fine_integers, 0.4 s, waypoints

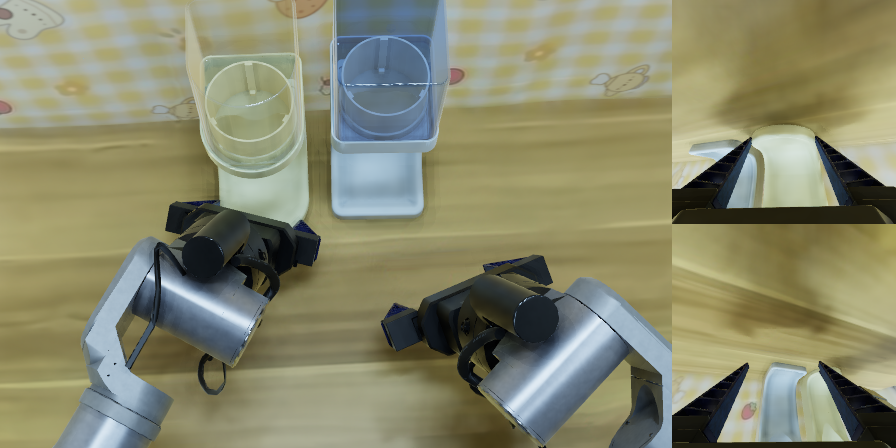R 402 -165 64, 36 13 -92, -29 96 2, 103. L 522 22 15, 48 -18 -86, 36 93 1, 95. Camera 184 -25 1022, 30 -4 -95, -12 -99 0
40196,-16544,6391,-3999,27208,1053,10321,52241,2231,1503,4790,25677,-1213,9450

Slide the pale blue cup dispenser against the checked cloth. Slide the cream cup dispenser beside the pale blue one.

40210,-16522,6319,-3851,27231,1088,10340,52680,1152,1581,4753,25669,-1226,8038
